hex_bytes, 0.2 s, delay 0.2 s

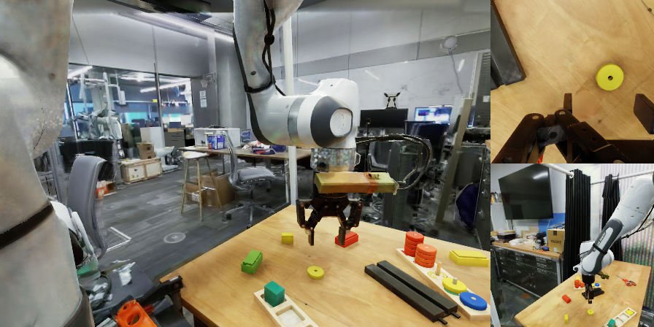R 174 287 505, -2 100 -1, -100 -2 -3, 62. Camera 366, -1 20 98, 100 3 0

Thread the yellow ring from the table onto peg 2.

80081B84F80C7FF804441
